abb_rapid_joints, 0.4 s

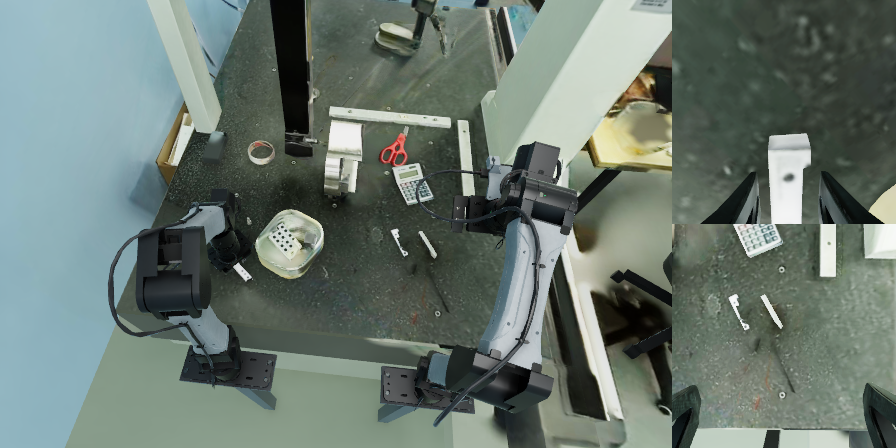R joints -13 77 97 -83 -7 -12, 278 -274 305, 46 2 -89, 1 -100 -2, 98. L joints 10 95 50 -45 0 -40, 258 274 18, 1 0 -100, 76 -65 1, 36. Camera -147 -13 932, 52 3 -85, 10 -99 2
T_ROB_R: MoveAbsJ [-12.8,77.5,96.9,-83.2,-6.9,-11.9], vmax, fine, tool0;
T_ROB_R: g_MoveTo 98.2;
T_ROB_L: MoveAbsJ [10.1,94.6,50.4,-45.2,0.0,-39.9], vmax, fine, tool0;
T_ROB_L: g_MoveTo 35.9;

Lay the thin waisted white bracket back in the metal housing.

T_ROB_L: MoveAbsJ [10.1,94.6,50.1,-45.3,-0.1,-39.8], vmax, fine, tool0;
T_ROB_L: g_MoveTo 35.4;
